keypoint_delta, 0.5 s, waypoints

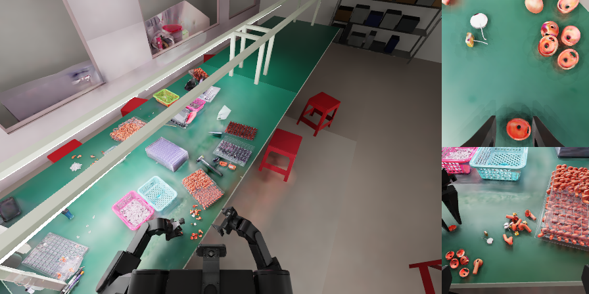R 2 1054 428, -77 42 48, 54 1 84, 99. L -218 1197 398, 55 83 9, 27 -8 -96, 27. Camera 1215, 1 75 66, 100 -1 0

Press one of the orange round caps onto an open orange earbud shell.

R500500500502500504498500496 L500502498502500493500501502
